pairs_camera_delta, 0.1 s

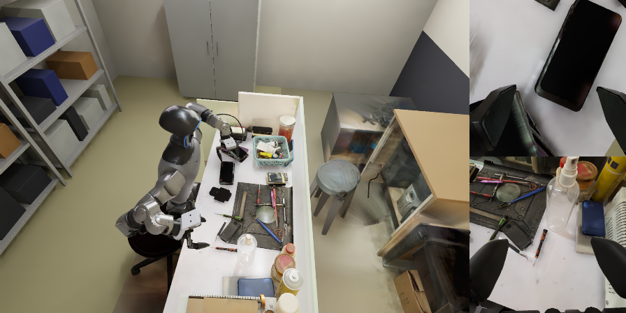R -98 254 842, 80 29 53, 18 73 -66, 82. L -27 7 1281, 17 93 34, -94 26 -23, 81. Camera 1002, 0 -69 -73

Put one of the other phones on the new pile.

R: position x=+0 y=+0 z=+0 | L: position x=+15 y=-40 z=+33 rotation rx=+1.0 ry=-16.8 rz=-16.2 grip=+1
